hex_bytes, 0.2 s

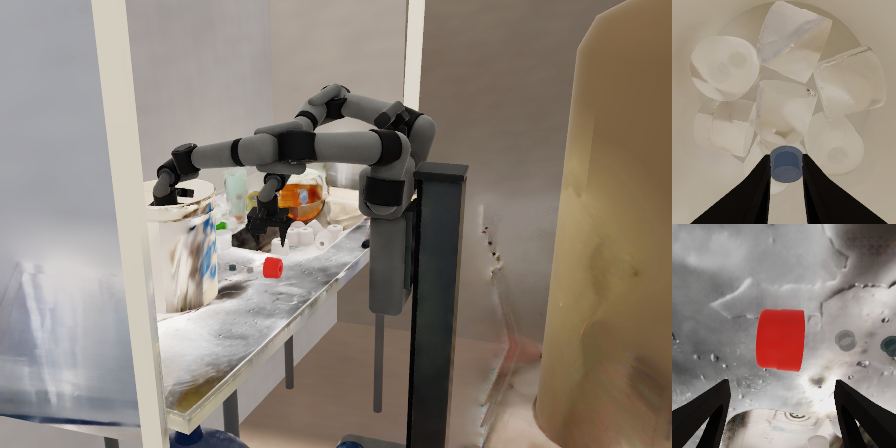R -180 691 1746, 2 100 8, -98 1 18, 67. L -417 632 1619, 2 99 14, 96 2 -28, 20. Base. Camera 796, 0 34 94, 100 0 0

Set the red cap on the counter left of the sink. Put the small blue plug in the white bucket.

72282470A7F880283A3E57CD7FB8D980F80A7ECF21800800800
